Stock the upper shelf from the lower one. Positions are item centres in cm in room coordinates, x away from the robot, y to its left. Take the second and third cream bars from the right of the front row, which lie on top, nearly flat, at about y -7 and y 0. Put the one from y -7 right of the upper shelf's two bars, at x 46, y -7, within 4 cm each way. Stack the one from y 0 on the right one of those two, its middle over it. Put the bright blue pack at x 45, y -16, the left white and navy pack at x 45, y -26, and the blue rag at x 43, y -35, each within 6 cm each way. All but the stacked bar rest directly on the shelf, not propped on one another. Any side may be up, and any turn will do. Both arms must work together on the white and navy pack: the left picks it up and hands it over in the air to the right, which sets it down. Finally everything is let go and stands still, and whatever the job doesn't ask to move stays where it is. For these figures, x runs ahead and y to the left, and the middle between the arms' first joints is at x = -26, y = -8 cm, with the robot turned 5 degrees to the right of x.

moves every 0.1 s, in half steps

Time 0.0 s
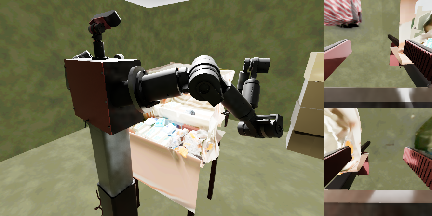C520 R601608446499600501575501434087e592577394 L418607579502600503577500437088e372580564

R493494501501494502494 L504500492497502497494
R487486500501486502494 L510498487494502492494
R473474499503474503488 L518496469486504486495e470494504
R462462498504462505489e529472491 L525496453482506481500e457496505
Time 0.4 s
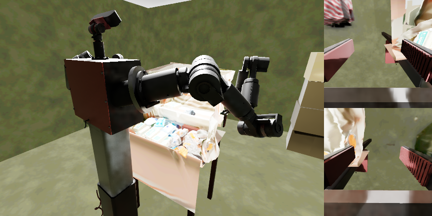C520 R596606445496600502583504445075e592576395 L421607572508599494574490434081e371581564

R449450498507450505492e535462494 L535494436479508478500
R440444493506440508500 L546494427478506480500
R432442500506440508500 L562494419481500487500e515506493
R430444507508446506500e514462530 L571492420489494496500e527494504
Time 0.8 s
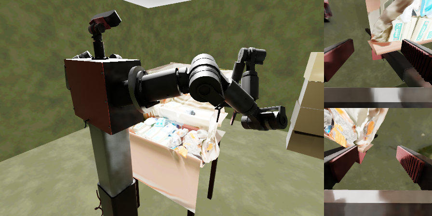C520 R583595445489599503598511483069e595570398 L432606557519596480572473436081e372583561

R419452521507456505500e508462538 L578494422500490506500
R414458531507462502500 L589496423507486512500
R406470550507474499500 L593508424516488510500
R399476564506486498500e473470570 L594516426521490506500e599480484
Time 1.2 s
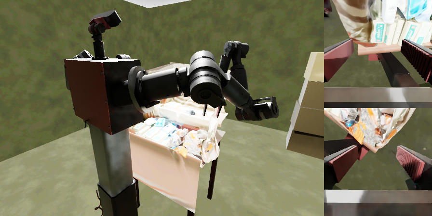C520 R564588453487599504599513504069e592565410 L449607540513598489580483443081e390581559

R411486580505502496500e479462562 L592532426528496500500e580488474
R430496590505514493500 L587542429536502493500
R451504606507530489500 L580554427539506491500
R470510617508542488500e472466550 L573560428541510489500
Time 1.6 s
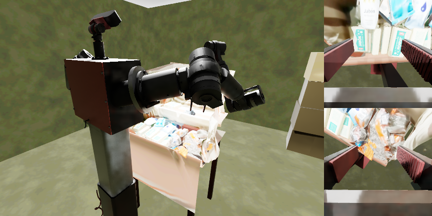C520 R551589473494599510599507486069e585559423 L466617526517597514579495439081e405580551

R482516625508550488500e470464549 L566564429543512490500
R493518626510554487500 L560562434545512491500e555514422
R499520626511556488514 L547554444538512492500e543514427
R502522629512554490514 L538546449532512494500
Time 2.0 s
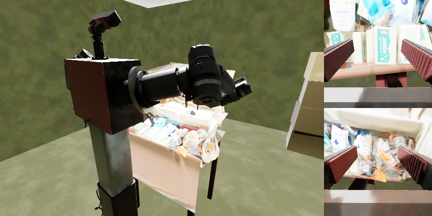C520 R550594500509598517585501447075e576554433 L477629513525588539573509433081e415582538

R507524627514554488511 L525532468523508496500
R509526626517554489500 L517518480513504497500
R509526626517554489500 L509508492506500498500
R511526624515554490500 L504502499
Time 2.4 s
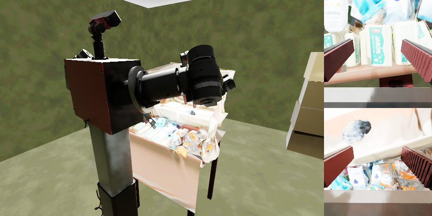C520 R553600526525595521555504416082e561550442 L480632509527584547572515432081e419582532

R509522604514544491500
R505518584509536492500
R503508560506526495500 L504498502
R499502540505516496500 L503500503
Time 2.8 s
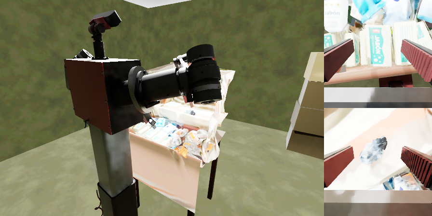C520 R554604542535591520533508406082e546542450 L480632509527584547572515432081e419582532

R501498517502506499500
R501496504 Le504494507
R501496502 Le504492507
R503496503
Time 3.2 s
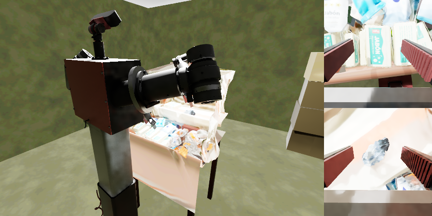C520 R554604544536591520531508405082e543540451 L480632509527584547572514432081e420582532

R501496502
Re502506499
hold
hold
